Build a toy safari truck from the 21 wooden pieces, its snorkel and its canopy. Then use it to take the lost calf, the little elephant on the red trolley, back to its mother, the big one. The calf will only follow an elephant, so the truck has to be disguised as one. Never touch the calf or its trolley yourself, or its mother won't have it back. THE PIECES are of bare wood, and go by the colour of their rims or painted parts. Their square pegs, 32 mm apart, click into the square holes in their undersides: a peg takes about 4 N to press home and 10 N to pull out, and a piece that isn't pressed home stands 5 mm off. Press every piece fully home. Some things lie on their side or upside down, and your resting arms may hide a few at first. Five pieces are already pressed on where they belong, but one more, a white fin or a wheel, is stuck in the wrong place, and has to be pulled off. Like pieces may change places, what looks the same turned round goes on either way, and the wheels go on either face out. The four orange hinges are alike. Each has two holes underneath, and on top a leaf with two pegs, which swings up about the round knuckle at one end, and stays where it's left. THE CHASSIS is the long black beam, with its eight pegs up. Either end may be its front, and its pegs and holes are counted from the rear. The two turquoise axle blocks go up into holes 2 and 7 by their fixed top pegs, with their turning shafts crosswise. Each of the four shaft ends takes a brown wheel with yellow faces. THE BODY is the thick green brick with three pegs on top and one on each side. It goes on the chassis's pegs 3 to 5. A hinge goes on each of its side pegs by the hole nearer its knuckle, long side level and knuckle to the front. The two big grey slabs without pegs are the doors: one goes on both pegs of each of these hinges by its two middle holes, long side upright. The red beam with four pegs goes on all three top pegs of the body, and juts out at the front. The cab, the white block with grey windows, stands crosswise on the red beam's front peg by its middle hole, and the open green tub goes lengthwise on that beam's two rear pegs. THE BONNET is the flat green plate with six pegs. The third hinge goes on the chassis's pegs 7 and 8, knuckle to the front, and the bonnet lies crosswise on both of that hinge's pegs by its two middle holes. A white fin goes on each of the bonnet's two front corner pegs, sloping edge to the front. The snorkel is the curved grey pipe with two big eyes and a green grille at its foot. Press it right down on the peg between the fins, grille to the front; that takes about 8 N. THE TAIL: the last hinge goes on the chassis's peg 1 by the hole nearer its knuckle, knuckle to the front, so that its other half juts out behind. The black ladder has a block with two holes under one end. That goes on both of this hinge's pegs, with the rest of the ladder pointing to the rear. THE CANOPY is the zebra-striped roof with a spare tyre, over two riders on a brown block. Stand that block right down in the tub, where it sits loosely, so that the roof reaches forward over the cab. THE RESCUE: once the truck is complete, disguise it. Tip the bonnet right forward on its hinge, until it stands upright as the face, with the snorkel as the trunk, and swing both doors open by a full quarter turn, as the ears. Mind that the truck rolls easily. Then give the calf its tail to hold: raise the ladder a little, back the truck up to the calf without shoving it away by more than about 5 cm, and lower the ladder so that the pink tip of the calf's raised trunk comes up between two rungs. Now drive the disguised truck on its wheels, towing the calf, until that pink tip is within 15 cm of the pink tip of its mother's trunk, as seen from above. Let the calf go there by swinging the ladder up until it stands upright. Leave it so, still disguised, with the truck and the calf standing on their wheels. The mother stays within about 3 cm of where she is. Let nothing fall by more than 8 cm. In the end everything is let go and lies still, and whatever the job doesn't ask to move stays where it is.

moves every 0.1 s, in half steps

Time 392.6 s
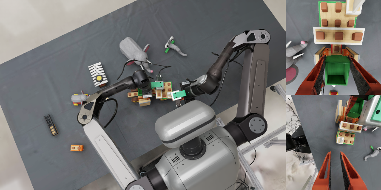C578 R547766305467594500477492597021 L508787318517599502509500400052

L499518493
L499520493496498500490
L500524491
L499526488494498499490
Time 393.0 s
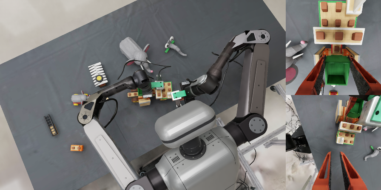C578 R547766305467594500477492597021 L508788318517599502510500400052

L499530486494498499490
L500532484494498499490
L500532484492498498490
L500526484492498498490
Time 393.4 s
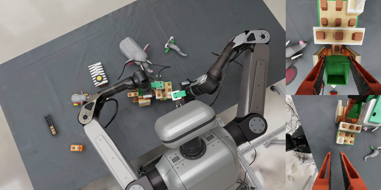C578 R547766305467594500477492597021 L508789318517599502510500400052

L500526484492498498490
L500514491496498498490
L502504496498500499490
L502496501503500499490
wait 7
L499500502500500500515
